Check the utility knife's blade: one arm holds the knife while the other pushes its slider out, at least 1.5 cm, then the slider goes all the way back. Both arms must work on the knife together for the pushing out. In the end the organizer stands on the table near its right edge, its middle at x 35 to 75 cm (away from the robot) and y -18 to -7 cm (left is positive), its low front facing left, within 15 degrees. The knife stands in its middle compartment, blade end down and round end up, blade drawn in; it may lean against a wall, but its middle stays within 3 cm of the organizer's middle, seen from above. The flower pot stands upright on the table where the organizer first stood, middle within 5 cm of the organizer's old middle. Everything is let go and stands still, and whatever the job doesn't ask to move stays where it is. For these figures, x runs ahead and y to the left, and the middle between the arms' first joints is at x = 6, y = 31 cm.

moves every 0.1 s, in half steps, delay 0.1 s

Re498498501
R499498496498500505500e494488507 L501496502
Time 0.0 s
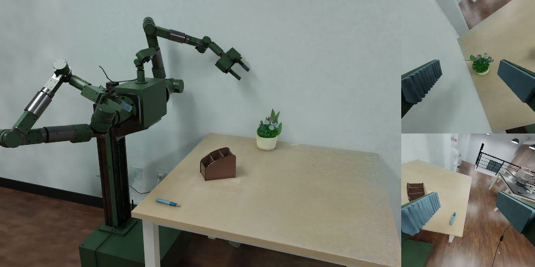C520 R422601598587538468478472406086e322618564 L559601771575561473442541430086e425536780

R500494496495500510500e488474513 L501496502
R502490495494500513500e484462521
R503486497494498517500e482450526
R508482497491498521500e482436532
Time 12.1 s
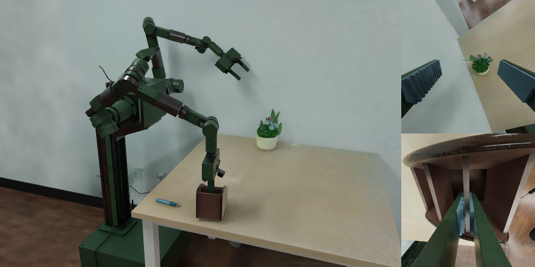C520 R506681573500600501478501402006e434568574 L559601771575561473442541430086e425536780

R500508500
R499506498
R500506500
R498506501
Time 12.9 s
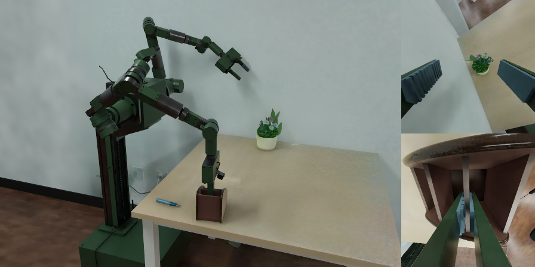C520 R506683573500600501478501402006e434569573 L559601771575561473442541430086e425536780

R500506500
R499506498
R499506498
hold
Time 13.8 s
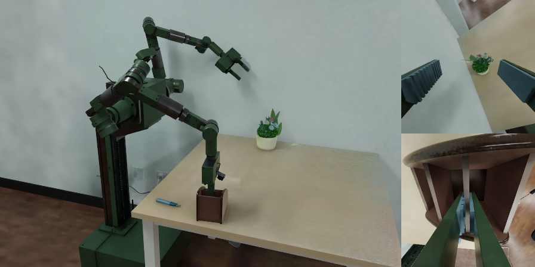C520 R507684573501600501477501403017e435569573 L559601771575561473442541430086e425536780

R500500500500500500519
hold
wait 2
R500488500
R500476500
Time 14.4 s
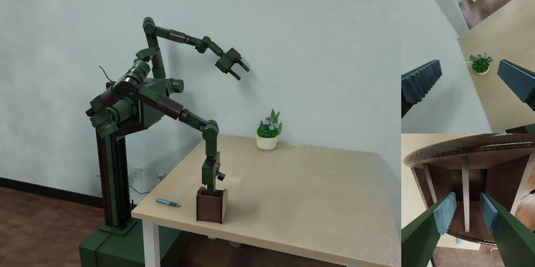C520 R506684573501600501478501403036e434569573 L559601771575561473442541430086e425536780

R500472500
R500470500
R501470502
R503470501
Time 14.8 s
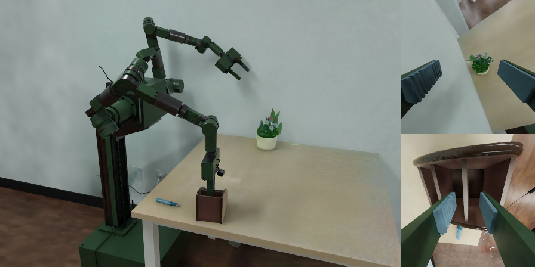C520 R506678573501600501477501403036e433566574 L559601771575561473442541430086e425536780

R502472499
R500480500
R500480500
R500474500
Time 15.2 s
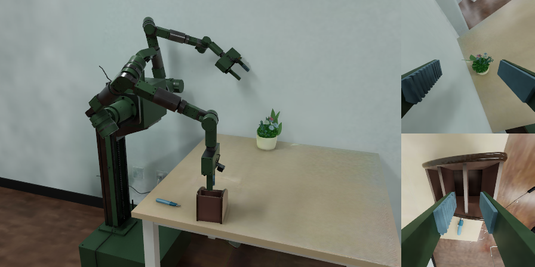C520 R506673572501600501477501403036e431564575 L559601771575561473442541430086e425536780

R500470500
R503472501
R503472501
R500472500
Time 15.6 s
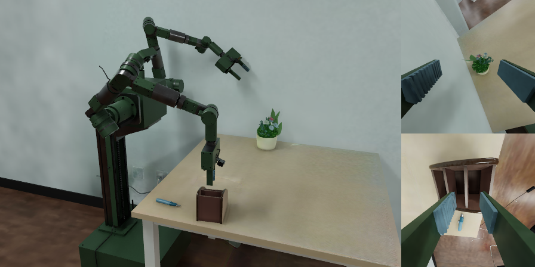C520 R506667572501600501477501403036e429563575 L559601771575561473442541430086e425536780

R500470500
R501480502
R501492502e498506494
Re499508492
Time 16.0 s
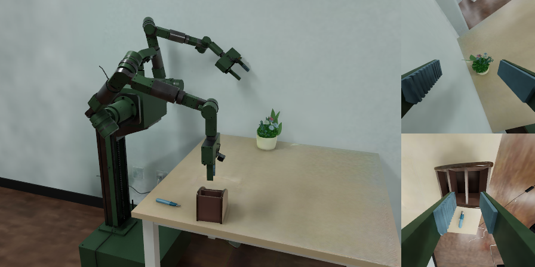C520 R507662573501600501478501402036e428561576 L559601771575561473442541430086e425536780

hold
hold
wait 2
R494504500499502503500e499500498
R478512498497504503500e489498493
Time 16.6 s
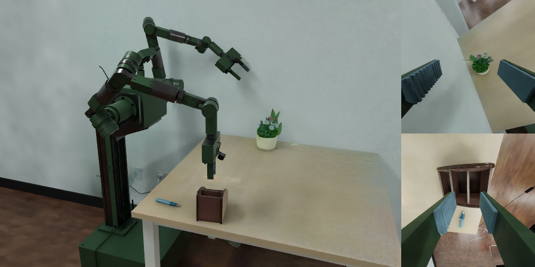C520 R506662573501600501477501403036e427561575 L559601771575561473442541430086e425536780

R455522500494508502500e472496487
R435530503492512503500e458496479
R422534508492514503500e446496475
R411538514492514501500e438498472
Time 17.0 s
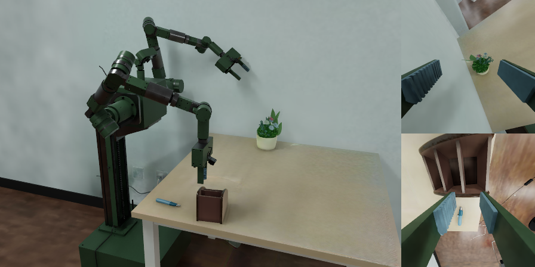C520 R493669574497600496469495405036e420561571 L559601771575561473442541430086e425536780

R406540522492512496500e429500471
R404538534493510494500e425502470
R407536543495508491500e425508470
R414532549497506486500e426512472
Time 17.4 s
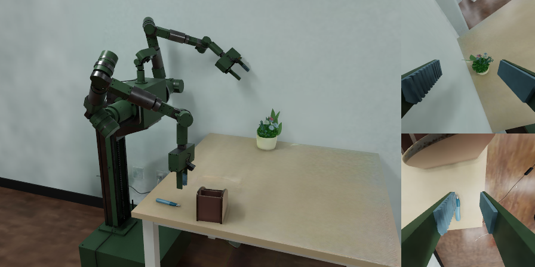C520 R472678581500600491460491409036e406562566 L559601771575561473442541430086e425536780

R420528555501504485500e426514474
R430524558503502484500e436516477
R442518558503500484500e444516482
R453512552503498486500e454516485
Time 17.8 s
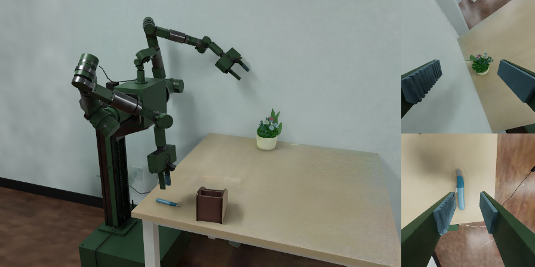C520 R457683593510599491457497410036e393564561 L559601771575561473442541430086e425536780

R463508539505498490500e466512489
R479504523504500494500e478508493
R495502508e495504498
hold
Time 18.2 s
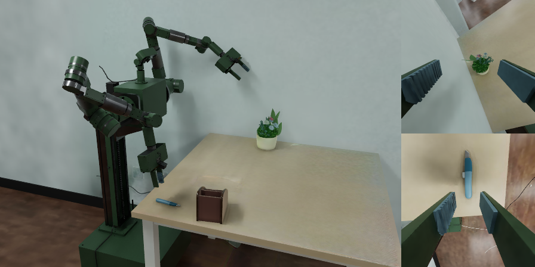C520 R452684598515599494457501410036e387566559 L559601771575561473442541430086e425536780

hold
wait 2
R501518497e517500500
R500556496497502499500e554508497
R495584498e581518494
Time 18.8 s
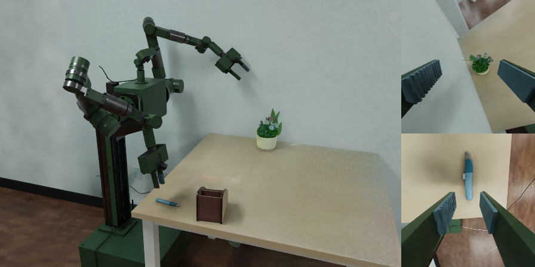C520 R453689597517598493456501410036e391567559 L559601771575561473442541430086e425536780

R491572505e568520494
R493534505e533510496
R496508501
hold
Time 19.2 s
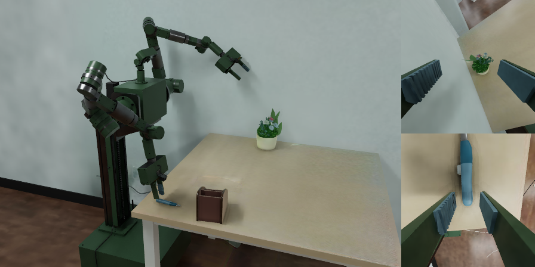C520 R452699598516598493456501410036e400570558 L559601771575561473442541430086e425536780

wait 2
R500510500
R499520503
R497524503
R498520501
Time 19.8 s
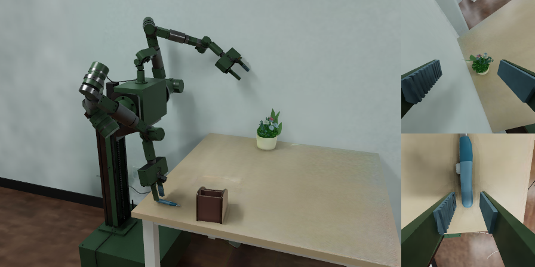C520 R451702598516598492456500410036e402571558 L559601771575561473442541430086e425536780

R498516501
R498510501
R498506501
R500506500
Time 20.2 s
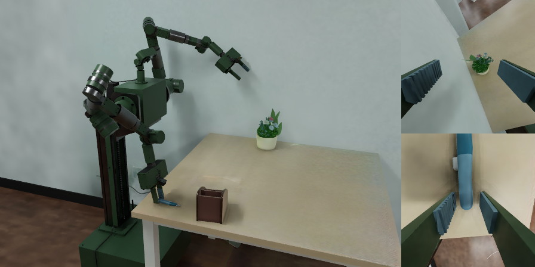C520 R451704598516598492456500410036e405572557 L559601771575561473442541430086e425536780

R501506502
R501504502503500501464
R500502500503500501464
R500500500500500500480
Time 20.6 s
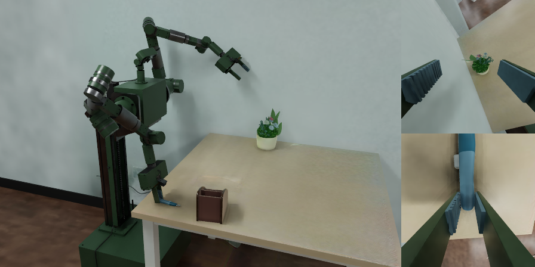C520 R451705599516598493457501410019e406573557 L559601771575561473442541430086e425536780

R500500500500500500482
R500500500500500500482
R500500500500500500482
R500488500
R500476500
R500472500
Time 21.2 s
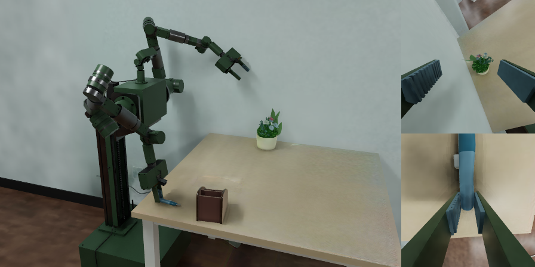C520 R451703599516599494457501410019e404572557 L559601771575561473442541430086e425536780

R502470499
R502476499
R500488500
hold
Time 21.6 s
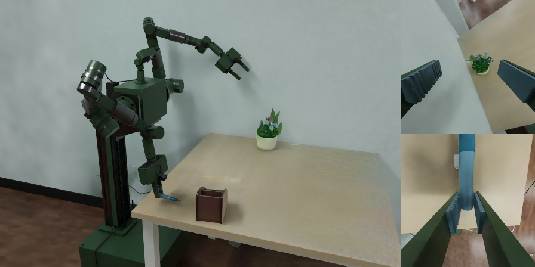C520 R452698599516598494457501410019e400569558 L559601771575561473442541430086e425536780

hold
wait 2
R513494512504500499490e502502499
R545480547515498494490e506512493
R585458590530496489490e512526485
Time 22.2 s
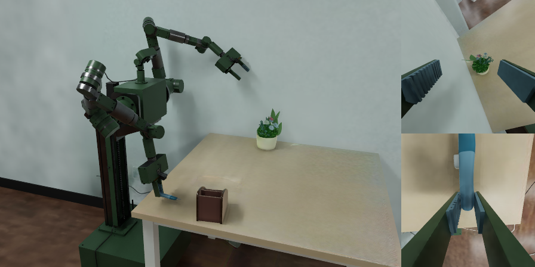C520 R455696603518598498457506410019e400571557 L559601771575561473442541430086e425536780

R613430622541494483490e515536482
R625398637547492478490e516540481
R623372636551492477490e515540482
R606366614547494478490e513536484
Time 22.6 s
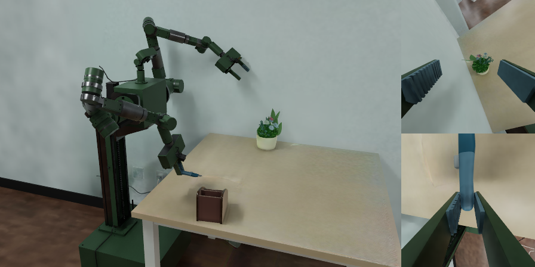C520 R480675630531590531466541415019e403577554 L559601771575561473442541430086e425536780

R583378587538494482490e510530488
R548418550523496487490e505520492
R517468517509500495490e500508496
R501496504
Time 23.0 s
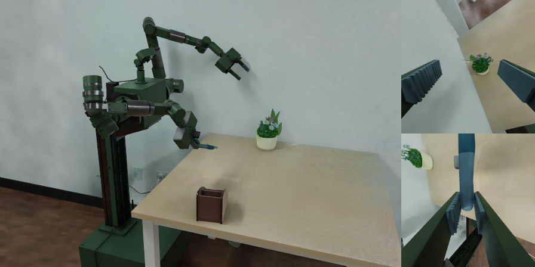C520 R492657642538579548474559424019e405582552 L559601771575561473442541430086e425536780

hold
hold
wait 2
L503508486503504501500e508498497
L509530443507516506500e531496491
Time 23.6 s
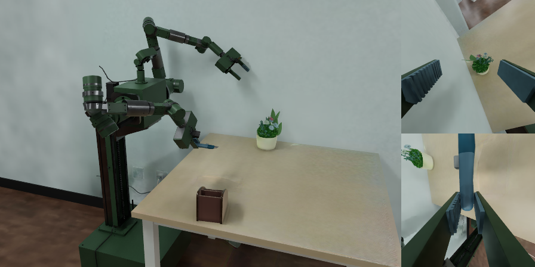C520 R492657642538579548473559424019e405582552 L559601771575561473441541430086e428536779

L510562390510532511500e561492480
L505594340513546517500e589494469
L485624299512558521500e612498463
L458644270507566525500e630506458
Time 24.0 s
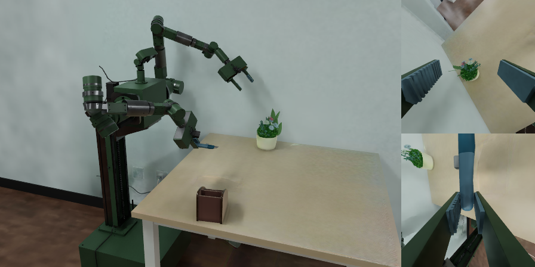C520 R492657642538579548473559424019e405582552 L559619739556571457418539458086e443536774

L422652256498570529500e642520456
L390644255487570533500e647534454
L365622267478566534500e646548457
L350592285469558533500e639558459
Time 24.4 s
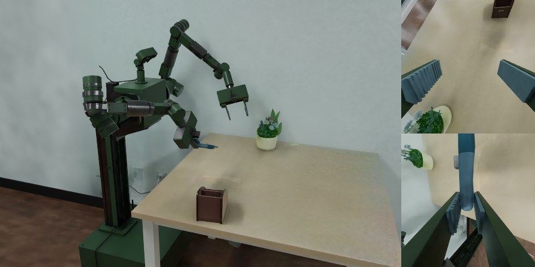C520 R492657642538579548473559424019e405582552 L537647687511574433402519504086e471542765

L351556312465546532500e624566465
L370526344464536530500e609568471
L398504380467526527500e587562476
L428494416475516520500e564550483
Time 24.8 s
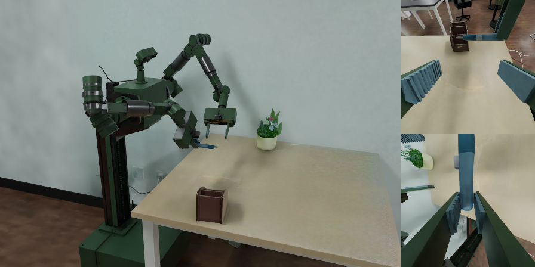C520 R492657642538579548473559424019e405582552 L509654653475553419405502530086e493553759

L459492453485508512500e536530493
L486498484496502506500e514512497
hold
hold
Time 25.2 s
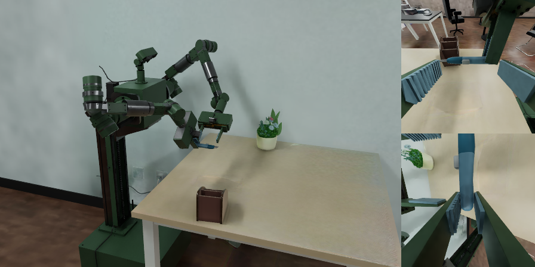C520 R492657642538579548473559424019e405582552 L504652647470546416406499534086e499558758

hold
hold
L502504495500500500460
L503506490500500500460
L500504494500500500460
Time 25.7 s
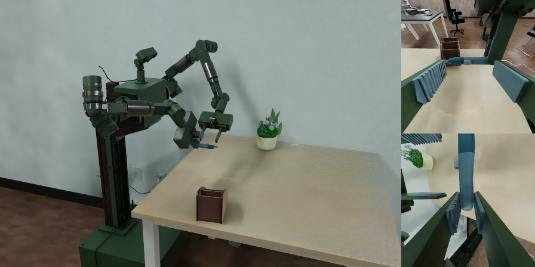C520 R492657642538579548473559424019e405582552 L505652646470546416406499533051e500559758

L500504494500502500475e522510509
L501504491500502500488e527512509
L504504492
L500506494
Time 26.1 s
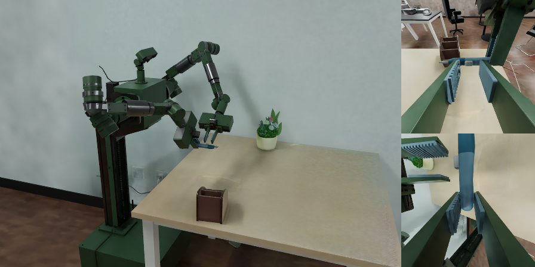C520 R492657642538579548473559424019e405582552 L505654645470546417406500534028e503560758

L498506494
L498504494
L496504495e513506506
L498504494e515506507
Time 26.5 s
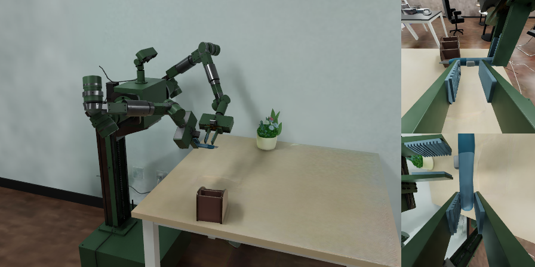C520 R492657642538579548473559424019e405582552 L504654643469546417406499534028e504562757

L500502494
L498502494
L496504495
L499502496
